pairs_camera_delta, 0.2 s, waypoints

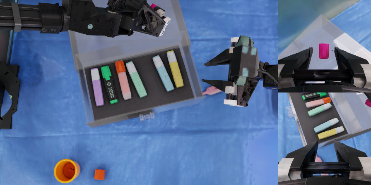R 168 -49 672, -72 -5 69, 13 -99 7, 33. L 31 -225 725, 43 -40 81, 81 57 -15, 47. Camera 782, -3 -24 -97

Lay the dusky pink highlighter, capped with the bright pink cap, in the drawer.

R: position x=+43 y=+1 z=+13 rotation rx=+0.8 ry=+0.4 rz=-6.3 grip=-1 | L: position x=+1 y=+1 z=+0 rotation rx=-0.2 ry=-0.1 rz=+0.3 grip=+1
